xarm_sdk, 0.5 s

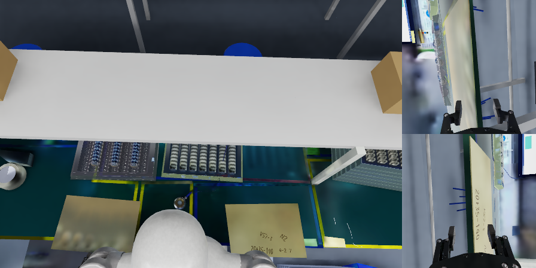R 4 -364 10, 86 39 -32, 35 0 94, 51. L 18 421 9, 91 -22 -35, -35 3 -93, 50. Camera 46 -43 1290, 42 -1 -91, 2 -100 2
right.set_servo_cartesian([4.3, -364.5, 10.3, 109.1, -7.5, 111.4])
right.set_gripper_position(615)
left.set_servo_cartesian([18.4, 421.4, 8.8, -110.6, -2.7, -102.7])
left.set_gripper_position(601)

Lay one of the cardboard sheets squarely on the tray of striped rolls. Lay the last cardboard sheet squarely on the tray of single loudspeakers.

right.set_servo_cartesian([7.8, -366.1, 5.2, 108.9, -7.2, 111.6])
right.set_gripper_position(608)
left.set_servo_cartesian([20.7, 421.1, -0.4, -109.4, -2.8, -101.9])
left.set_gripper_position(600)
